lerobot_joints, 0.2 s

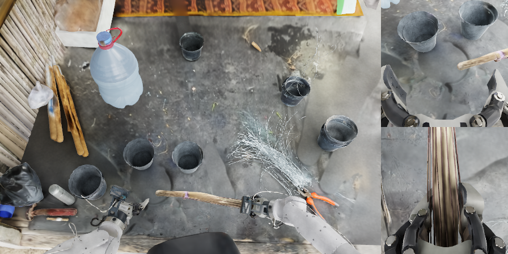R joints -64 -19 25 -97 -64 -33 2, 354 -219 100, 25 66 -71, 97 -21 15, 29. L joints 76 -15 -17 -124 24 34 17, 368 242 227, 86 -28 -42, -31 -95 0, 125. Camera 79 -3 1352, 47 2 -88, 2 -100 -1
{"right_j1.pos": -63.9, "right_j2.pos": -18.7, "right_j3.pos": 24.7, "right_j4.pos": -96.8, "right_j5.pos": -64.0, "right_j6.pos": -33.0, "right_j7.pos": 1.8, "right_grip.pos": 23, "left_j1.pos": 76.0, "left_j2.pos": -14.8, "left_j3.pos": -17.3, "left_j4.pos": -124.2, "left_j5.pos": 24.1, "left_j6.pos": 33.6, "left_j7.pos": 16.9, "left_grip.pos": 99}

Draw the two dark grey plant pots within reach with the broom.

{"right_j1.pos": -64.1, "right_j2.pos": -22.8, "right_j3.pos": 23.7, "right_j4.pos": -89.6, "right_j5.pos": -63.1, "right_j6.pos": -36.4, "right_j7.pos": -0.7, "right_grip.pos": 0, "left_j1.pos": 76.0, "left_j2.pos": -14.8, "left_j3.pos": -17.3, "left_j4.pos": -124.2, "left_j5.pos": 24.1, "left_j6.pos": 33.6, "left_j7.pos": 16.9, "left_grip.pos": 100}
